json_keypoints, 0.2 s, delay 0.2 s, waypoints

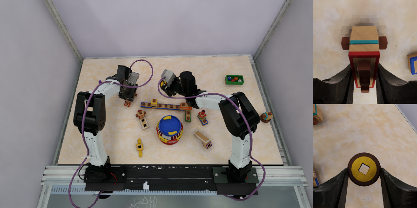R 453 12 107, 61 72 -34, 79 -53 30, 51. L 419 219 23, 38 -16 -91, -37 -93 1, 31. Camera -157 25 959, 50 4 -87, 1 -100 -4
{"right": {"points": [380.5, -73.9, 147.1, 425.3, 31.1, 95.9, 481.7, -6.7, 117.3]}, "left": {"points": [373.9, 237.8, 132.8, 409.6, 195.1, 23.5, 428.5, 242.5, 23.0]}}

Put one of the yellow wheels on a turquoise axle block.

{"right": {"points": [332.1, -60.4, 190.7, 352.0, 56.8, 157.5, 394.3, 46.1, 195.7]}, "left": {"points": [358.3, 239.5, 185.9, 355.3, 166.9, 88.6, 383.5, 189.8, 77.9]}}
